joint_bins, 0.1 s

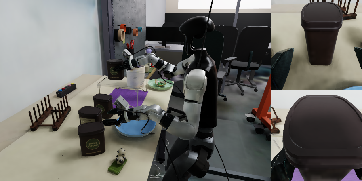R joints -60 -35 11 6 58 52 -31, 469 -134 204, 95 9 -29, 9 -100 1, 65. L joints -10 19 7 -24 -23 36 14, 357 224 80, 96 11 -26, 12 -99 0, 85. Camera -10 859 506, 31 -87 -38, -94 -34 0

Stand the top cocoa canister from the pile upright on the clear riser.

128 129 128 128 128 128 126 69 128 128 128 128 128 128 128 253
